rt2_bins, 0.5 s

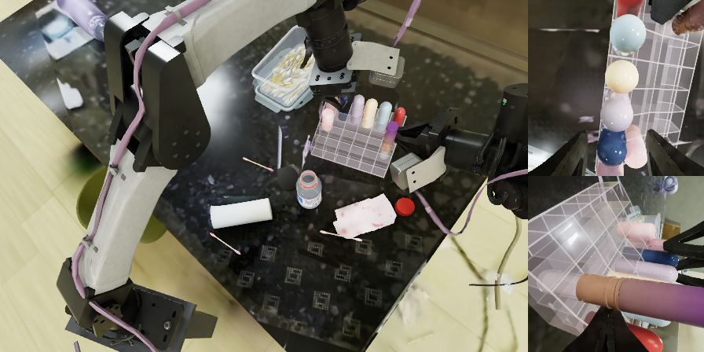R 396 -63 70, 39 83 -40, 20 34 92, 0. L 434 33 104, 1 -27 -96, -100 1 -1, 39. Camera 52 -1 554, 39 26 -88, 28 -95 -15

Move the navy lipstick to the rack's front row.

0 126 129 126 128 129 129 255 128 128 128 128 128 128 147
